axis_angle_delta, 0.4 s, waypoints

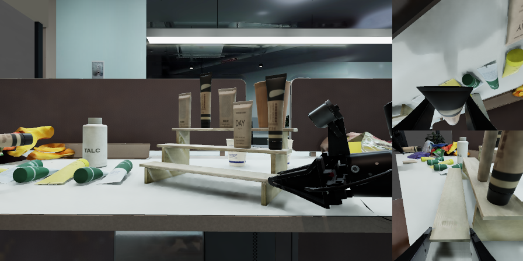R 317 -134 39, 54 83 -17, 84 -55 -1, 49. L 319 374 90, 46 -2 -89, 45 87 21, 34. Camera -38 -5 116, 100 2 0, 2 -100 0

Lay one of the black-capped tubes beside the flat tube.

right rotation: 0.51 0.83 -0.21 0.1; gripper: 4.2
left position: 0.3 3.8 -2.3; rotation: -0.38 0.22 0.90 19.4; gripper: 2.7
